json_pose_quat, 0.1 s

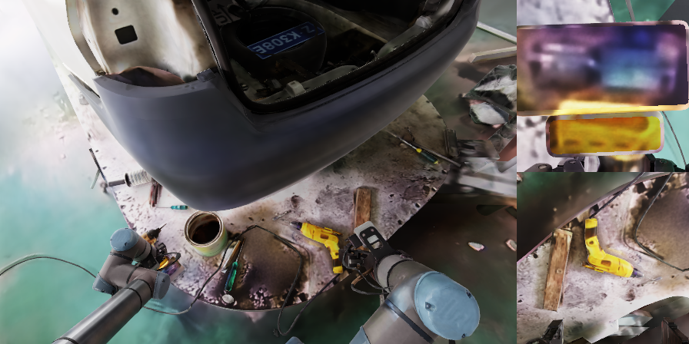R 374 -368 447, 50 -3 -87, 2 100 -3, 87. L 430 349 22, -1 0 -100, -71 70 1, 49. Camera 196 -100 1097, 54 1 -84, 1 -100 -1
{"right": {"position": [0.374, -0.368, 0.447], "rotation": [0.258, 0.005, 0.966, -0.016], "gripper": 0.087}, "left": {"position": [0.430, 0.349, 0.022], "rotation": [0.004, 0.387, -0.922, -0.002], "gripper": 0.049}}

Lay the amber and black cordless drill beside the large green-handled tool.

{"left": {"position": [0.430, 0.353, 0.040], "rotation": [0.001, 0.387, -0.922, 0.000], "gripper": 0.009}}
